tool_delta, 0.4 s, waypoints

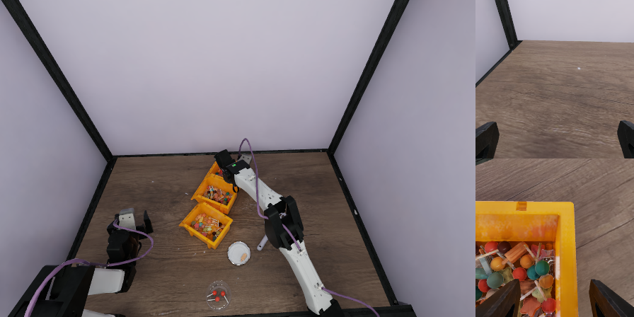R 31 806 609, 25 78 58, 92 -1 -39, 51. L -383 775 395, -26 23 94, 97 5 25, 87. Camera 873, 1 75 66, 100 -1 0

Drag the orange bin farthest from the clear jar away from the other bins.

R503501500499502500501 L500500500500500500501
